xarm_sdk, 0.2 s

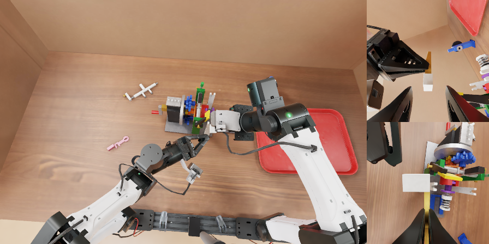R 304 -71 252, 24 44 -86, 95 7 30, 6. L 257 -2 239, 54 -84 -1, 25 17 -95, 41. Camera 36 57 868, 40 1 -92, 7 -100 2
right.set_servo_cartesian([303.7, -70.6, 251.6, 161.0, -23.9, 102.1])
right.set_gripper_position(50)
left.set_servo_cartesian([256.8, -1.5, 239.0, -90.8, 17.7, -147.8])
left.set_gripper_position(363)

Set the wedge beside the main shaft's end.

right.set_servo_cartesian([303.6, -70.6, 251.5, 161.1, -23.9, 102.1])
right.set_gripper_position(0)
left.set_servo_cartesian([269.7, -13.7, 240.1, -91.2, 18.0, -145.9])
left.set_gripper_position(366)
